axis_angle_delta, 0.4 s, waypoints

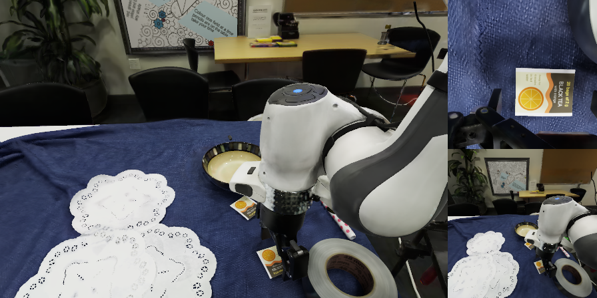R 502 49 17, -2 1 -100, -59 80 2, 88. Camera 502 354 479, 27 -78 -56, -95 -32 -2

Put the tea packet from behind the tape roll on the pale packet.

position: 0.5 -0.2 -0.3; rotation: -0.59 -0.78 0.21 0.9; gripper: 8.8
